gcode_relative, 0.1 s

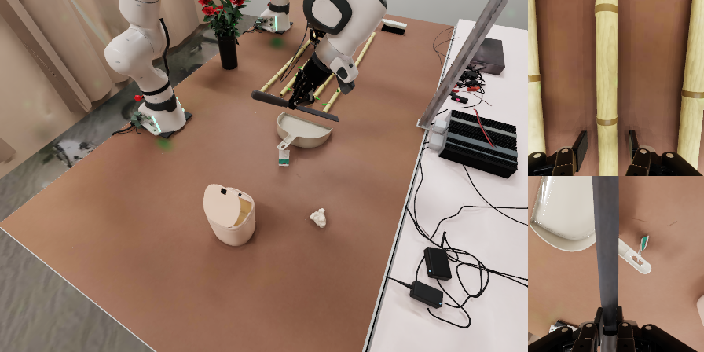R 545 -447 246, -44 -16 -88, 56 -81 -13, 17. L 339 371 15, -1 1 -100, -100 -4 1, 48. Camera 817 -1084 770, -32 52 -79, 87 49 -3

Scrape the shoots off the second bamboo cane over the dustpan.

T1 G91 G1 X0.0 Y0.0 Z0.0 A0.0 B0.0 C0.0 S0.4
T2 G91 G1 X0.4 Y0.0 Z-0.1 A0.0 B0.0 C0.0 S8.2
